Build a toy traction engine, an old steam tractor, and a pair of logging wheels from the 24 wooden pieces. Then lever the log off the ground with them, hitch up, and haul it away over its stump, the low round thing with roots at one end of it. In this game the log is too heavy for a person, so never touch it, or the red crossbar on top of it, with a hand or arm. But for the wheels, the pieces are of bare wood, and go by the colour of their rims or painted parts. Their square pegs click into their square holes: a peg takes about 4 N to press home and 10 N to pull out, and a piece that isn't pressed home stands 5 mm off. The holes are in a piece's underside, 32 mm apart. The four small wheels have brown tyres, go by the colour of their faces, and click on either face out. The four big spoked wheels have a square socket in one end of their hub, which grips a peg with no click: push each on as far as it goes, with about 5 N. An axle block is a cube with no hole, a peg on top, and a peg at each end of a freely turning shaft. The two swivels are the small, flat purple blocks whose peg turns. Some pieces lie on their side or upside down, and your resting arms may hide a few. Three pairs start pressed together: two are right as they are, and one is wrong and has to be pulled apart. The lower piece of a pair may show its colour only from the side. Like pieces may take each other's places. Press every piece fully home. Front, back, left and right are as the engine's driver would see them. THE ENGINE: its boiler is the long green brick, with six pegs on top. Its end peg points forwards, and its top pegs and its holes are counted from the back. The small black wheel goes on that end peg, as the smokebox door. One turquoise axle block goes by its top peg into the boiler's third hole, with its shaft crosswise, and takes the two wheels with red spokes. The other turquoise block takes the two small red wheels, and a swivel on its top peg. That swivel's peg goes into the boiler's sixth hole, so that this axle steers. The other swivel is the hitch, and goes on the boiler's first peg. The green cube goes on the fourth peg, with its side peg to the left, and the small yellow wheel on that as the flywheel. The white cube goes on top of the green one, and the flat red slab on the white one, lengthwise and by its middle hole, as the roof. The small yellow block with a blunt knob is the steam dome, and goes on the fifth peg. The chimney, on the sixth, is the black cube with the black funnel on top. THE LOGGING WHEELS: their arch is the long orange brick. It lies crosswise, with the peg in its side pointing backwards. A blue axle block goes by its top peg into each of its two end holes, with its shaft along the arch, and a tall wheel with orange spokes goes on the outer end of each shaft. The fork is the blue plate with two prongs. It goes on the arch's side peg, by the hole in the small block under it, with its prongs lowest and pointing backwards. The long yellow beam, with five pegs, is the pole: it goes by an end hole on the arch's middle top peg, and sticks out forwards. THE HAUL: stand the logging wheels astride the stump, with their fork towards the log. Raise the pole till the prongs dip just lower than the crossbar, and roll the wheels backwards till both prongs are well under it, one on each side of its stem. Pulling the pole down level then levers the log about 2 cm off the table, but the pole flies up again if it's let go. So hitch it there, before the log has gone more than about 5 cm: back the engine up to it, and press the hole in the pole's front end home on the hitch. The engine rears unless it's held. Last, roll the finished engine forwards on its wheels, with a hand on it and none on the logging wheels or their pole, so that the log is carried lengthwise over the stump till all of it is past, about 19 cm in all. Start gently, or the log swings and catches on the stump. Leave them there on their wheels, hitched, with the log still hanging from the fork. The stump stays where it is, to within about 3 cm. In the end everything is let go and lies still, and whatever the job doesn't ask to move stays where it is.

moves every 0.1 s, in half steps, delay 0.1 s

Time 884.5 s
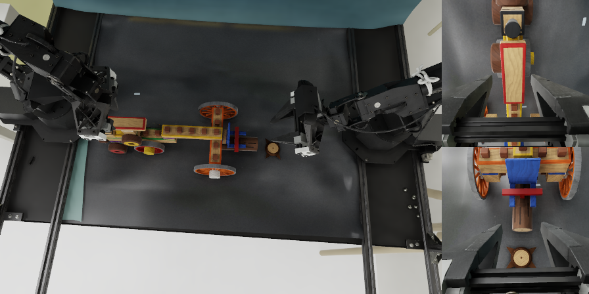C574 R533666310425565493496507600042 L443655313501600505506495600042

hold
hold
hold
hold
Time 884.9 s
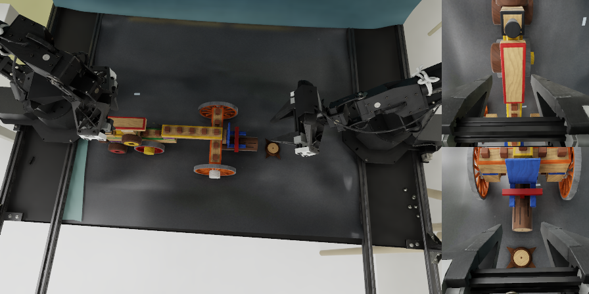C574 R533666310425565493496506600042 L443655313501600505506495600042

done
